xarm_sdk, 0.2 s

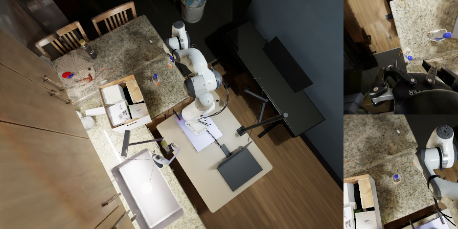R 520 -159 311, 5 -2 -100, 30 95 -1, 88. Camera -165 346 1631, 19 -13 -97, -55 -83 0
arm.set_servo_cartesian([520.4, -158.6, 311.1, -179.7, 3.3, 162.5])
arm.set_gripper_position(850)

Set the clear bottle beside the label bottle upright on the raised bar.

arm.set_servo_cartesian([573.6, -142.9, 241.8, -180.1, -0.1, 159.5])
